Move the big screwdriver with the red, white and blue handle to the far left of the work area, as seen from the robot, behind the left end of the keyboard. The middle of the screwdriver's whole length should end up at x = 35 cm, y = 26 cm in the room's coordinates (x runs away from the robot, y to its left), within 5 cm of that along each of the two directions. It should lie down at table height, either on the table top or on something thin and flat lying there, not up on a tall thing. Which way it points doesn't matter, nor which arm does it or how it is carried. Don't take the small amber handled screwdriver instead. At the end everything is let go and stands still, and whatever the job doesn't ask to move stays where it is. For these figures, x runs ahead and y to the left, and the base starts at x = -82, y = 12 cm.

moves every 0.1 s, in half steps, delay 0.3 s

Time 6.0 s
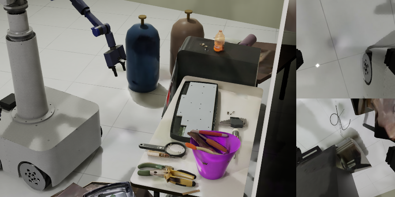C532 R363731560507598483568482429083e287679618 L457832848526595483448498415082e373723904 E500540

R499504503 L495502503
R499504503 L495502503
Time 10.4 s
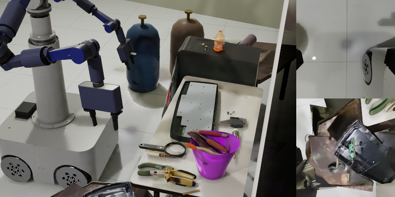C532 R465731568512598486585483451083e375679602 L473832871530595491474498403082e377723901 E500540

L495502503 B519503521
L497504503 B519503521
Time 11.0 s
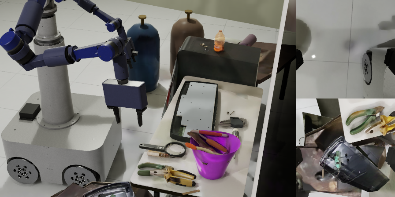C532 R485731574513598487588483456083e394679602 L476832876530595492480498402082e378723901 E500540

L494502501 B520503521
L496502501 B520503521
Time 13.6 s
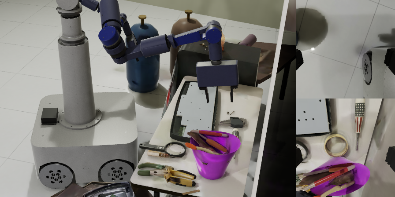C532 R570731611516598490597483480083e474679615 L482832901531595501506498400082e381723899 E500540

B510501510
B505501506
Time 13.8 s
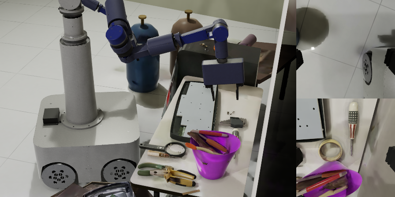C532 R576731615516598491597483482083e480679616 L482832903531595501508498400082e381723899 E500540

hold
hold
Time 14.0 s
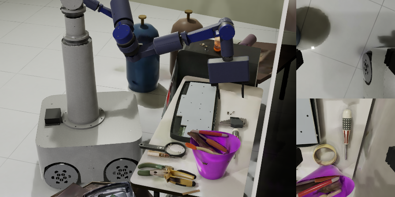C532 R580731618516598491597483484083e484679618 L482832904531595502510498401082e381723899 E500540

hold
hold
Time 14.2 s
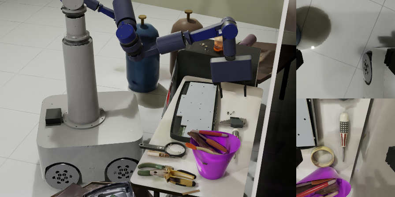C532 R581731619516598491597483484083e486679618 L482832905531595502510498401082e381723899 E500540

E218547
E218547
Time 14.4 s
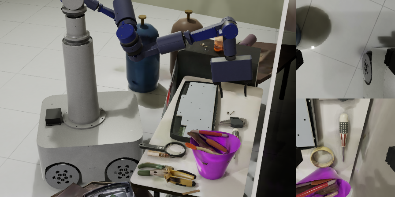C532 R581731619516598491597483484083e486679618 L482832905531595502510498401082e381723899 E500540

E264517
E335502
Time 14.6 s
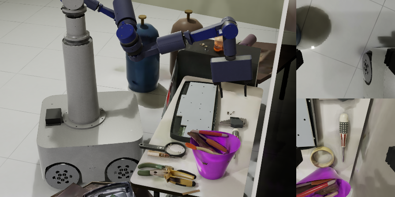C532 R581731619516598491597483484083e486679618 L482832905531595502510498401082e381723899 E488545

E406501
E475500
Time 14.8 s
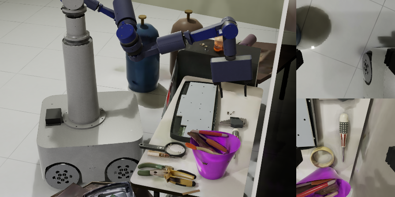C532 R581731619516598491597483484083e486679618 L482832905531595502510498401082e381723899 E463550

hold
hold
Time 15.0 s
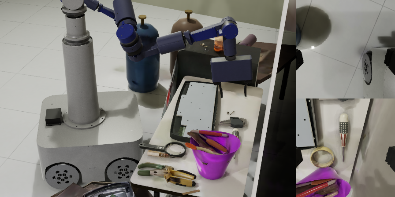C532 R581731619516598491597483484083e486679618 L482832905531595502510498401082e381723899 E446550

R501524496501500499467
R503546492503500500467
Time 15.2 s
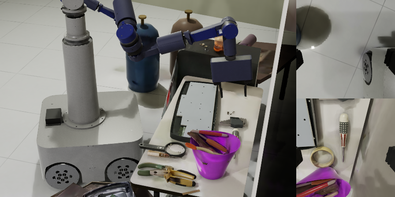C532 R581731619516598491597483484083e486679618 L482832905531595502510498401082e381723899 E444550

R504566490504500499480
R507582493506500497500
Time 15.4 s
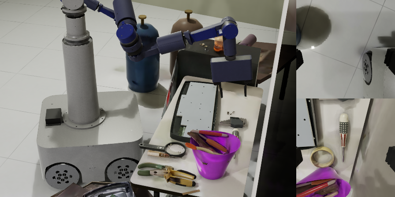C532 R581732618516598491597483484070e486680619 L482832905531595502510498401082e381723899 E444550

R507582493507500499500
R507576496
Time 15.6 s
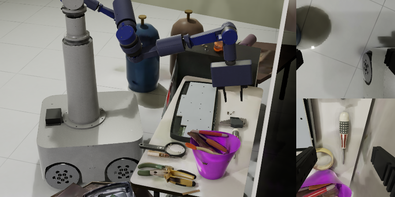C532 R582739617517598493597482484050e485683620 L482832905531595502510498401082e381723899 E444550

R509566497
R507556499
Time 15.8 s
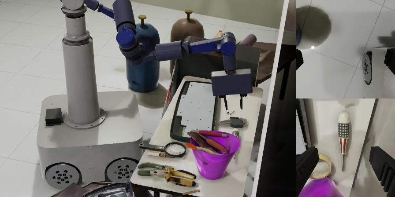C532 R583748616517598495597482484050e484686621 L482832905531595502510498401082e381723899 E444550

R507542499
R506536500
